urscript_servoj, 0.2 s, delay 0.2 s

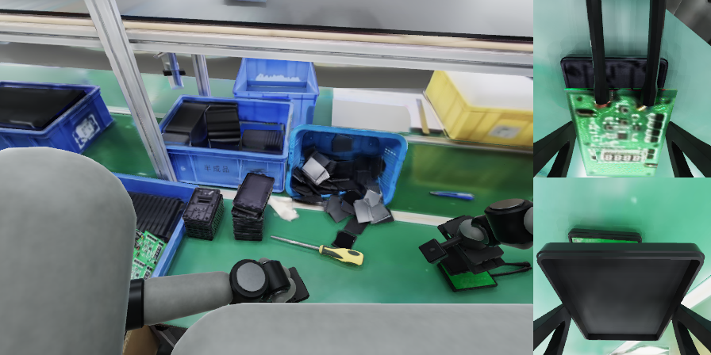R joints -52 66 -89 -90 -23 22 -42, 384 -428 96, 7 -33 -94, 98 21 0, 80. L joints -17 45 -76 -119 -80 8 -75, 291 36 45, 11 6 -99, -40 92 1, 70. Torso joints 700. Base. Camera 62 60 694, 70 0 -71, 0 -100 0
servoj([-0.9077, 1.1468, -1.5472, -1.5641, -0.4053, 0.3898, -0.7281]) # right
rq_move(28) # right
servoj([-0.2959, 0.7811, -1.3238, -2.0780, -1.3904, 0.1475, -1.3119]) # left
rq_move(56) # left
set_torso([0.700])
set_base([0.000, 0.000, 0.0000])

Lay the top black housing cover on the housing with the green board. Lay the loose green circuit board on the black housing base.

servoj([-0.8104, 1.1392, -1.4782, -1.4146, -0.3802, 0.3311, -0.6718]) # right
rq_move(143) # right
servoj([-0.2845, 0.7663, -1.3238, -2.0468, -1.3965, 0.1475, -1.2945]) # left
rq_move(173) # left
set_base([0.000, 0.000, 0.0001])
